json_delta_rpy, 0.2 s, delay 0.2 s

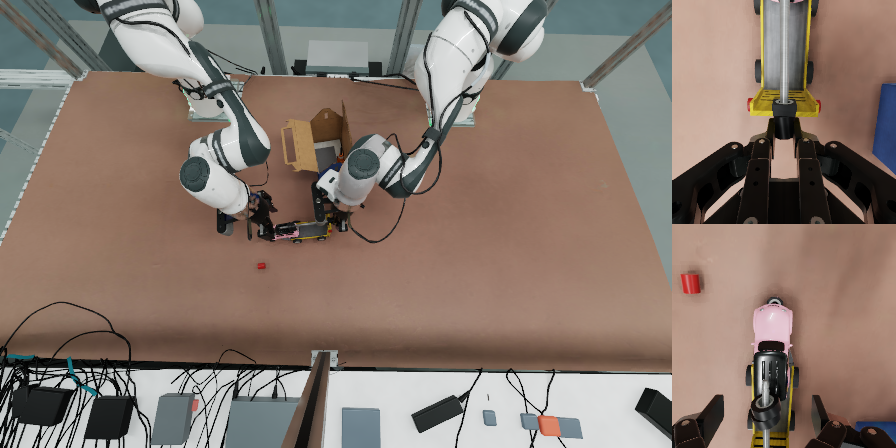R 570 -166 136, -4 23 -97, -99 -16 0, 76. L 547 27 104, 1 -17 -98, -99 -16 1, 20. Camera 839 28 932, -32 0 -95, -2 100 1

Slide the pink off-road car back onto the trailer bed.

{"right": {"position": {"x": -0.5, "y": 0.5, "z": -25.4}, "rotation": {"roll": 4.2, "pitch": 0.8, "yaw": -0.5}}, "left": {"position": {"x": -0.4, "y": -0.5, "z": 0.0}, "grip": 0.00}}
